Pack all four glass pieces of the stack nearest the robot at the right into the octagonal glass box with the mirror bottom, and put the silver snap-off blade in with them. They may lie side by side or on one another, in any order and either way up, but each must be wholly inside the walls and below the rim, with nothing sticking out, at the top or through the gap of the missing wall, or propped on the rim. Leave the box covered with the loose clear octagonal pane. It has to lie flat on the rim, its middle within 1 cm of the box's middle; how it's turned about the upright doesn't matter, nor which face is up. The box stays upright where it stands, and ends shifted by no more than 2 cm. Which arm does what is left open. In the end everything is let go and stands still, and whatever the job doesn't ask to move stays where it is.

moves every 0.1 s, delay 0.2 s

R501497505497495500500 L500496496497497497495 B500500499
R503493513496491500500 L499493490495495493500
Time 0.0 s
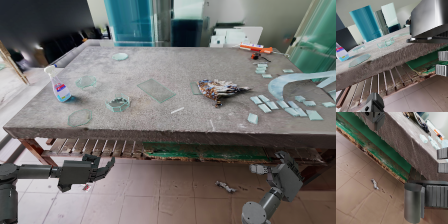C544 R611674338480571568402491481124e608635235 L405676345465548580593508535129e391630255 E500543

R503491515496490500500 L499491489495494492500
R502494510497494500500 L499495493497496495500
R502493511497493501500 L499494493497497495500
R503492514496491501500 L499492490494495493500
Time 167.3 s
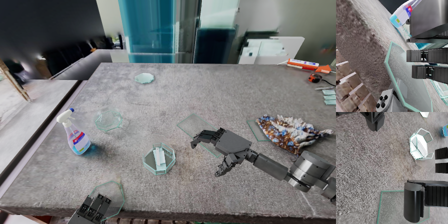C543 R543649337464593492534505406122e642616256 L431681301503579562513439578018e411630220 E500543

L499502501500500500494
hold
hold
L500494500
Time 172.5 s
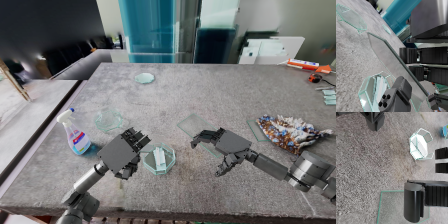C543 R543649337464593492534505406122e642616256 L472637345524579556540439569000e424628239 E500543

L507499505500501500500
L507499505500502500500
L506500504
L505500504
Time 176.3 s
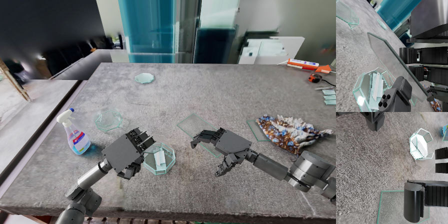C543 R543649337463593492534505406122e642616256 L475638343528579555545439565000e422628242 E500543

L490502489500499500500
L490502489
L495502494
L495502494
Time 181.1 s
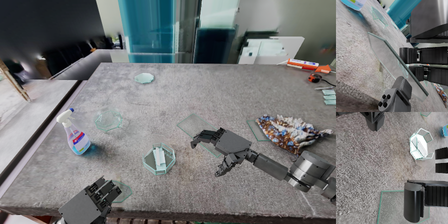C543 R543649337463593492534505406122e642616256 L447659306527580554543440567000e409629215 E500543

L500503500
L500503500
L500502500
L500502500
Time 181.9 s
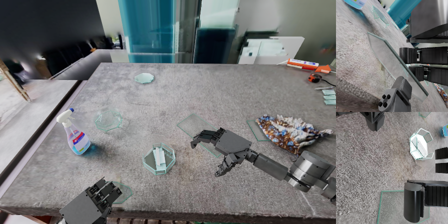C543 R543649337463593492534505406122e642616256 L447661306526580555543440567000e408630216 E500543

L500503500
L500502500
L500501500500499500514
L500501500500499500507
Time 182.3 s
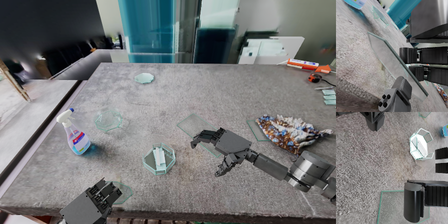C543 R543649337463593492534505406122e642616256 L447661306527579555543439567000e408630217 E500543

hold
hold
L500500500500500500507
L500500500500500500505
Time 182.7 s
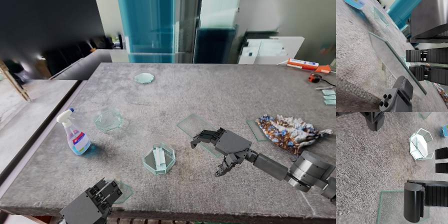C543 R543649337463593492534505406122e642616256 L447662306526579555543439567004e408630217 E500543

hold
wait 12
L500502499
L499503498
L499503498
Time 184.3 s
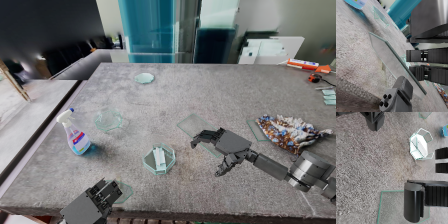C543 R543649337463593492534505406122e642616256 L447662306526579555543439567005e408630217 E500543

L499503499
L499503499
L499502498
L500501499
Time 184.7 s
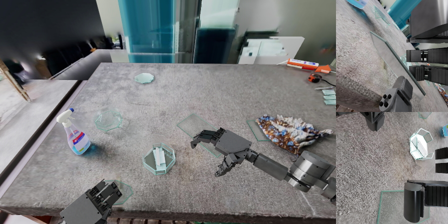C543 R543649337463593492534505406122e642616256 L446663305526579555542439567006e408630217 E500543

L500502499
L499503499
L499502498
L500502499
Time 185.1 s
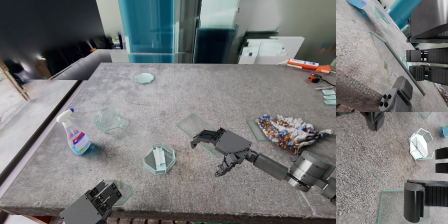C543 R543649337463593492534505406122e642616256 L446664305526579555543439567006e408630217 E500543

L500502499
L499502499
L499502499
L499503498500500500505
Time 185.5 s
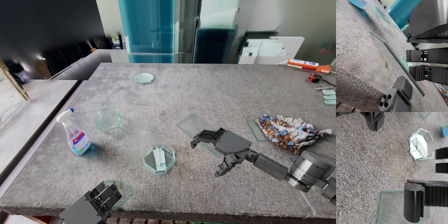C543 R543649337463593492534505406122e642616256 L446664304526579555543439567006e408630217 E500543

L500502499
L500501500500500500506
L500500500500500500506
L500500500500500500506
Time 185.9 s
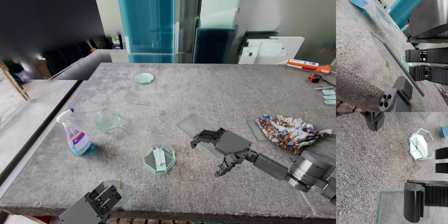C543 R543649337463593492534505406122e642616256 L446665304526579555543439567005e407630217 E500543

L500501500500500500506
L500501500500500500506
L500500500500500500506
L500500500500500500506
L500501500500500500506
L500501500500501500506
L499504498500500500508
L498507496500500500508
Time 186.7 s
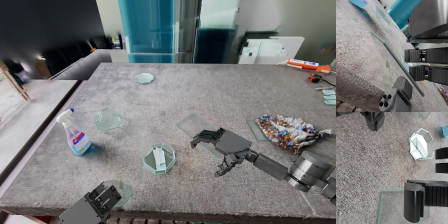C543 R543649337463593492534505406122e642616256 L446665304526579556543439567004e407630217 E500543

L498508495500500500505
L498509495500500500505
L498509495500500500506
L498509495
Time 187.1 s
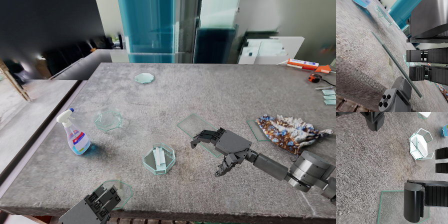C543 R543649337463593492534505406122e642616256 L445668302526579556542439567009e406630218 E500543

L498510495500500500505
L498510496
L499511497500501500507
L499511498500501500505
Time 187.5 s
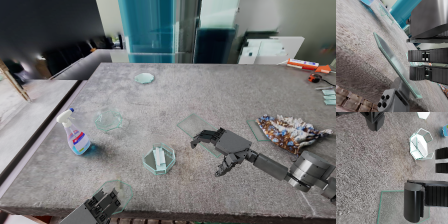C543 R543649337463593492534505406122e642616256 L444672300526579555542439567015e404631220 E500543

L500506500
L500506500500500500505
L500508499500500500505
L500507499
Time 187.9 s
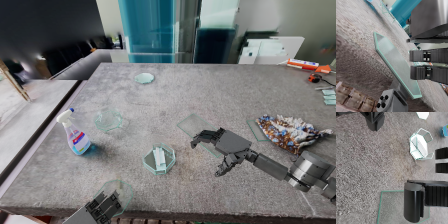C543 R543649337463593492534505406122e642616256 L444676299526579555543439567021e403631224 E500543

L500506500500500500505
L500506501500500500505
L500506501500500500506
L500506501500500500505
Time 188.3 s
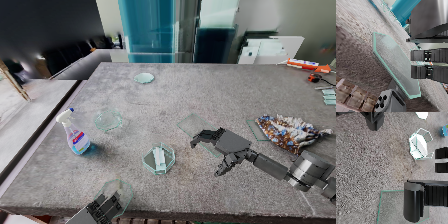C543 R543649337463593492534505406122e642616256 L444679299526579555543440567026e402631226 E500543

L501504500
L500501500500498500507
L499501500500497500507
L499501499500496500510e498499494
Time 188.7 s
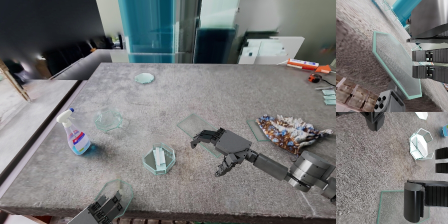C543 R543649337463593492534505406122e642616256 L444680299526579555543440567032e402632229 E500543

L499501500500496500508e499499493
L497501499500492500508
L496500499500489500505
L498500498500493499500
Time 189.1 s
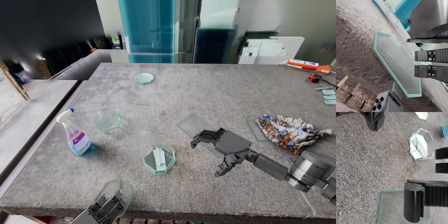C543 R543649337463593492534505406122e642616256 L443680299522579557538439570043e402631226 E500543

L497500499500494500500
L496500500500492500500
L497500499499491500500
L498499500500493500500
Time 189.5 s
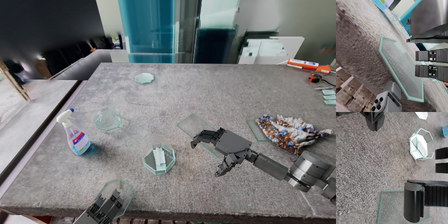C543 R543649337463593492534505406122e642616256 L442680299515579559530439574046e407630221 E500543

L498500499500494500506
L498500499500493500506
L498500499500493500500
L498500500500494499500
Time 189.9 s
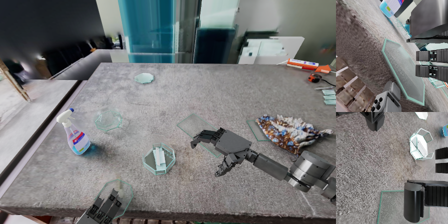C543 R543649337463593492534505406122e642616256 L441680299509579561521439576050e411629218 E500543

L498500500500494499500
L498500500500496500500
L498500499500496500500
L498500500500494500500
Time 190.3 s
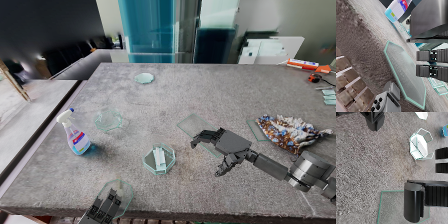C543 R543649337463593492534505406122e642616256 L440680299504579561514439578050e415628216 E500543

L498500500499494500500
L498500499499494500500
L498500499500494500500
L499500500500495500500
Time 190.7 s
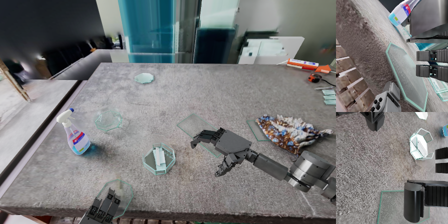C543 R543649337463593492534505406122e642616256 L439679299499579561508439579051e418627215 E500543

hold
hold
hold
hold
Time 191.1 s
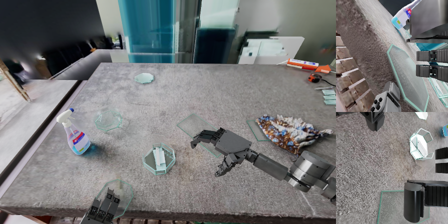C543 R543649337463593492534505406122e642616256 L439679299495579561504440580051e420627214 E500543

L501502502500499500496
L502504504
L501502503
L501502504500498500494
L502503504500497500492
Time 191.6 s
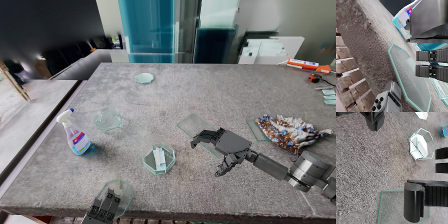C543 R543649337463593492534505406122e642616256 L439680299494580560503440580047e421627215 E500543

L502502504500498499505
L501502502500500500490
L500502500500500500489
L500502499501500500491
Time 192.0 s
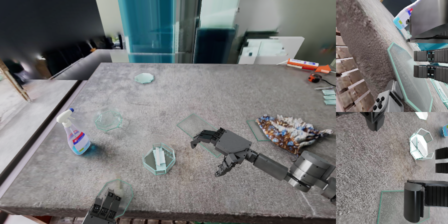C543 R543649337463593492534505406122e642616256 L439681301493579560501439580028e421627218 E500543

L500503499500500500490
hold
L500501499500500500506
L500501498500500500505
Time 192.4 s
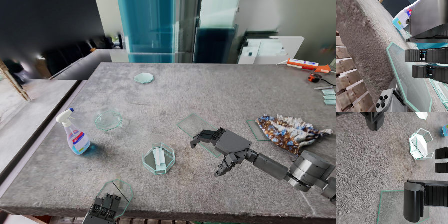C543 R543649337463593492534505406122e642616256 L439681301493579561501438579018e421628219 E500543

L500501497500500500505
L501501496500500500505
L501501497499500500505
L500501498499500500505
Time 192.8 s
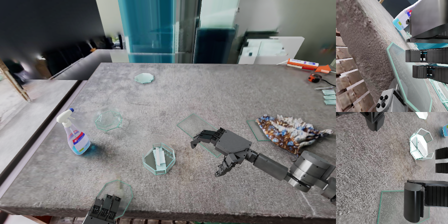C543 R543649337463593492534505406122e642616256 L439681300493578562500438579018e421627219 E500543

L500502497
L501502497
L501501497500501499505
L500501498
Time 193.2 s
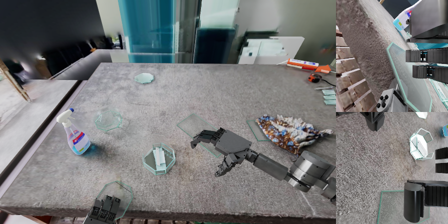C543 R543649337463593492534505406122e642616256 L440681299492578562500438579018e421627218 E500543

L500500500500500500521
L501498501499500500521
L501497501499500500523
L500497500500500500518
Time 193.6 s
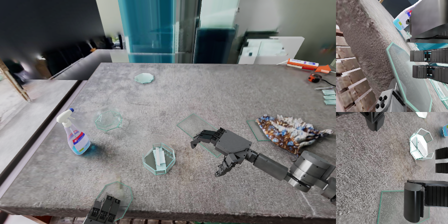C543 R543649337463593492534505406122e642616256 L440681299493579561501439579029e421627217 E500543

L500498500500500500508
hold
hold
hold
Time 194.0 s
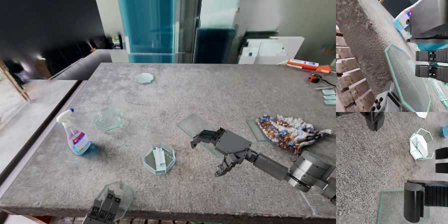C543 R543649337463593492534505406122e642616256 L440680299493579561500439579047e422626215 E500543

hold
L502501505
L504502510500501500500
L503503507500501500484
L501503501500501500484
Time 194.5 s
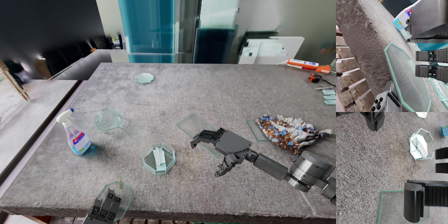C543 R543649337463593492534505406122e642616256 L440680301493579560501439580047e422627216 E500543

L500503499500500500493
L500504499500500500488
L500503500500500500494
L500502501
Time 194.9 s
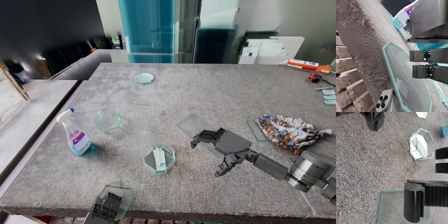C543 R543649337463593492534505406122e642616256 L440681301493579561501439579021e421627218 E500543

L500503500500500500492
L499503500500500500495
L499502500
L500502500
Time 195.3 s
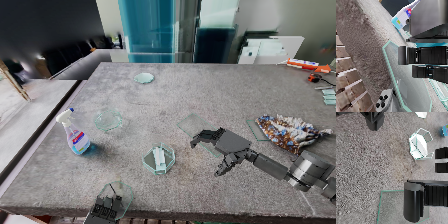C543 R543649337463593492534505406122e642616256 L441681301493578562501438578000e421628220 E500543

L500494501
L500486502
L500482503
L499479506
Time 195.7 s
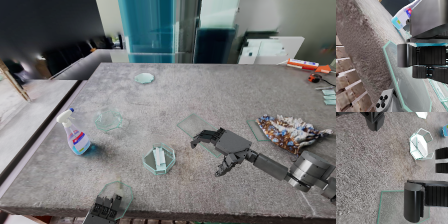C543 R543649337463593492534505406122e642616256 L440679302494579561501438579000e422627217 E500543

L499478507
L499478507
L499481508
L499484510
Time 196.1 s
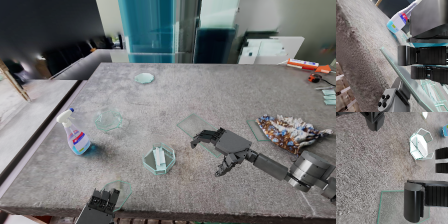C543 R543649337463593492534505406122e642616256 L440669305493579561501439579000e427623209 E500543

L499485512
L499485512
L500478512
L500474511
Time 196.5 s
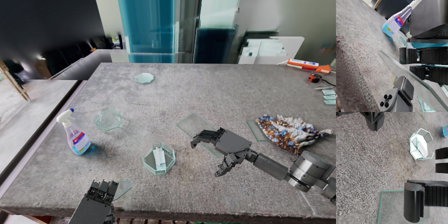C543 R543649337463593492534505406122e642616256 L440662310493579561501439579000e430620206 E500543

L505473514500503500500
L510473517500506500500
L516472522500508501500
L521473525500510501500e502505514
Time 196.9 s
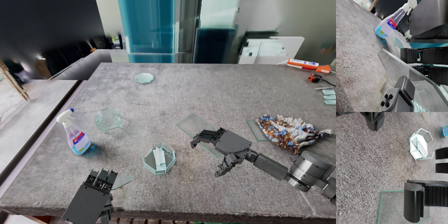C543 R543649337463593492534505406122e642616256 L441652315495580560503440580000e433618205 E500543

L516482519501507500500e501506514
L510490513501504500500
L509494510500504500500
L509494509500504501500
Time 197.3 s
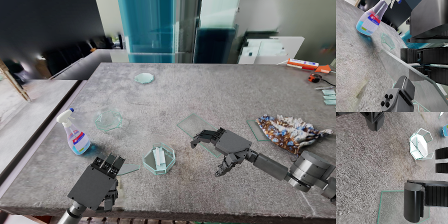C543 R543649337463593492534505406122e642616256 L448643323503580560513440579000e433620210 E500543

L509494509501504501500
L509494509501504500500
L505496506
L506498506500503500500
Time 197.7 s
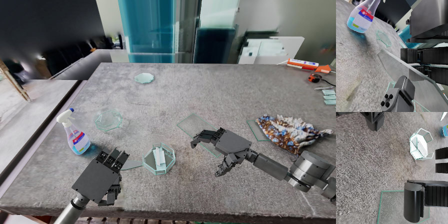C543 R543649337463593492534505406122e642616256 L451640327505579561517439578000e432622212 E500543

L509499507500504500500
L510498509500504500500
L510498510500504500500
L511497510500505500500
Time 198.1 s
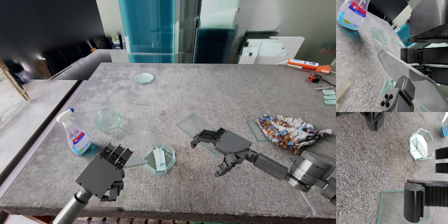C543 R543649337463593492534505406122e642616256 L455639330509579560521439577000e430623216 E500543

L511497509500505500500
L506498506
L506499506501503500500
L510500508500504500500
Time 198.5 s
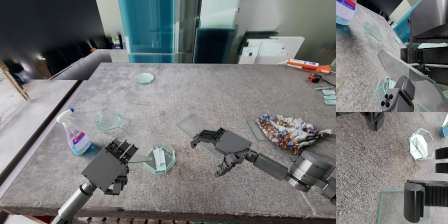C543 R543649337463593492534505406122e642616256 L459638334513579560526439575000e429625221 E500543

L511499509500504500500
L511499509500504500500
L511499509500505500500
L511499509501505501500
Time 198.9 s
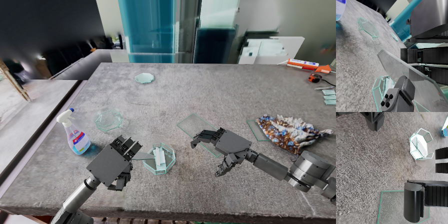C543 R543649337463593492534505406122e642616256 L463638337517579558530439574000e427626226 E500543

L508499507501503501500
L508499507500503500500
L510500508500504500500
L511499509500505500500
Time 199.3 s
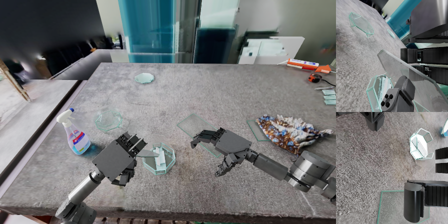C543 R543649337463593492534505406122e642616256 L467638340519579558534440572000e426627231 E500543

L511499509500505500500
L509499509501504500500
L509499508501503500500
L508499507500503500500
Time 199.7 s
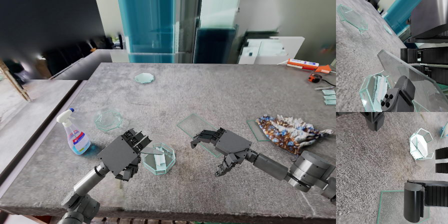C543 R543649337463593492534505406122e642616256 L472638344523579556539439569000e425627237 E500543

L504499503
L504499503500502500500
L506500505500503500500
L506500506
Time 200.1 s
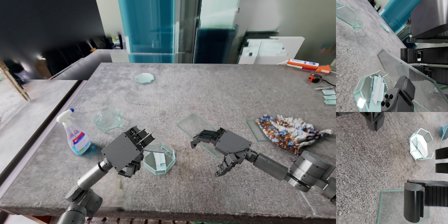C543 R543649337463593492534505406122e642616256 L474637346525579555541440568000e424627241 E500543

L506499505500502500500
L505500504
L504500503501502500500
L504500503
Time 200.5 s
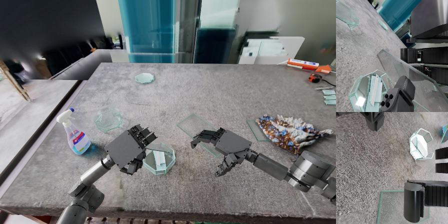C543 R543649337463593492534505406122e642616256 L477637348527580554544440567000e424627245 E500543

L504499503500502500500
L503499503
L503500503
L503500502500501500500
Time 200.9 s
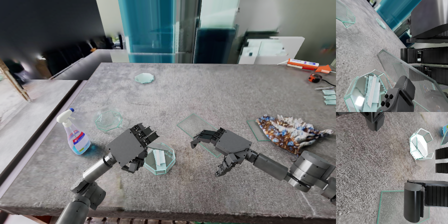C543 R543649337463593492534505406122e642616256 L478637349528579554545439565000e424626248 E500543

L502500502
L502500502500501500500
L502500501
L502500501500501500500
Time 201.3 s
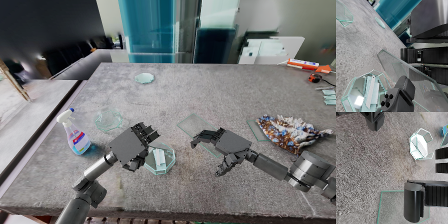C543 R543649337463593492534505406122e642616256 L479637350529579553546439565000e424626249 E500543

L502500502
L502500502501501500500
L502500501
L502500501
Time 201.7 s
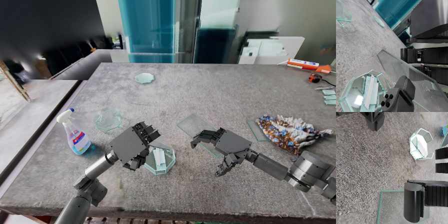C543 R543649337463593492534505406122e642616256 L480637351530579553547439564000e423626251 E500543

L502500502500501500500
L502500502
L502500501
L501501501500501500500
